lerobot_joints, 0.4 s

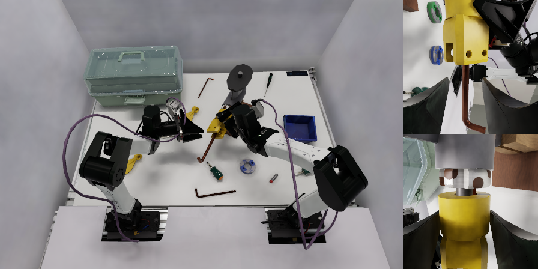R joints 38 86 50 5 18 73, 361 -50 153, 84 25 -49, -28 -57 -77, 62. L joints -17 98 39 44 60 -68, 298 47 156, 22 -97 -14, -10 -17 98, 45. Camera -167 25 946, 50 2 -87, -1 -100 -2
{"right_j1.pos": 37.6, "right_j2.pos": 86.3, "right_j3.pos": 50.1, "right_j4.pos": 5.0, "right_j5.pos": 18.3, "right_j6.pos": 73.1, "right_grip.pos": 76, "left_j1.pos": -16.5, "left_j2.pos": 98.5, "left_j3.pos": 39.0, "left_j4.pos": 43.9, "left_j5.pos": 60.2, "left_j6.pos": -68.3, "left_grip.pos": 55}

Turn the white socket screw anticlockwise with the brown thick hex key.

{"right_j1.pos": 37.8, "right_j2.pos": 86.9, "right_j3.pos": 51.2, "right_j4.pos": 4.2, "right_j5.pos": 20.1, "right_j6.pos": 73.4, "right_grip.pos": 100, "left_j1.pos": -14.3, "left_j2.pos": 111.1, "left_j3.pos": 50.4, "left_j4.pos": 50.4, "left_j5.pos": 63.5, "left_j6.pos": -76.1, "left_grip.pos": 100}
